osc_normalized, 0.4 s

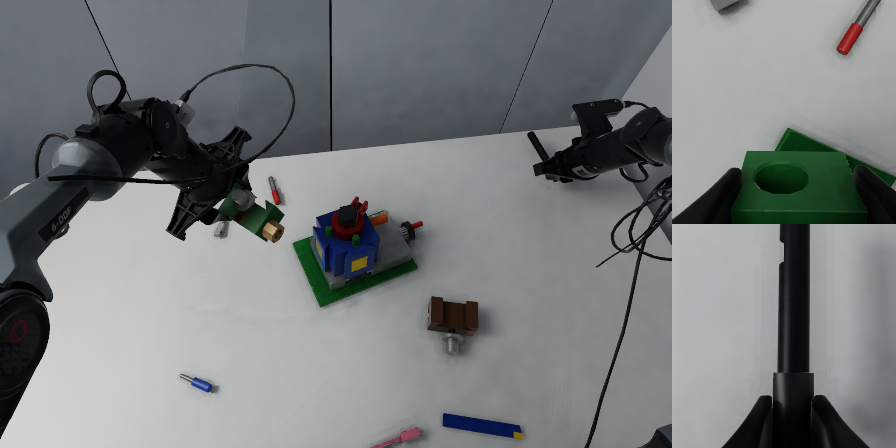R 508 -430 47, 47 7 -88, 9 -100 -4, 17. L 431 142 165, 26 -26 -93, 69 -62 36, 49. Camera 10 48 710, 55 -8 -83, -14 -99 0

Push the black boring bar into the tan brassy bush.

[-0.041, 0.197, 0.188, 0.001, -0.002, 0.082, 1.00, -0.145, -0.014, -0.070, -0.029, 0.129, 0.099, 0.90]
